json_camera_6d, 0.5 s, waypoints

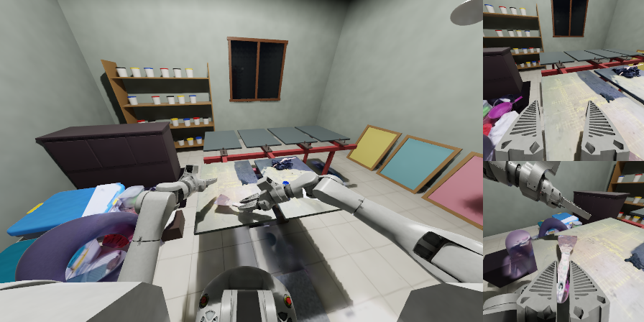R 0 221 675, -79 39 47, 27 -47 84, 29. L -207 102 774, 10 -3 99, 99 6 -10, 119. Base. Camera 590, 0 -86 -50
{"right": {"position": [0.000, 0.221, 0.675], "rotation": [-0.548, -0.794, -0.264, 0.271, -0.467, 0.842], "gripper": 0.029}, "left": {"position": [-0.207, 0.102, 0.774], "rotation": [0.056, -0.998, -0.038, 0.993, 0.059, -0.098], "gripper": 0.119}, "base": [0.000, 0.000, 0.000]}

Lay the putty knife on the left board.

{"right": {"position": [-0.048, 0.229, 0.670], "rotation": [-0.567, -0.701, -0.432, -0.051, -0.494, 0.868], "gripper": 0.018}, "left": {"position": [-0.207, 0.102, 0.774], "rotation": [0.056, -0.998, -0.039, 0.993, 0.060, -0.097], "gripper": 0.119}, "base": [0.000, 0.000, 0.000]}
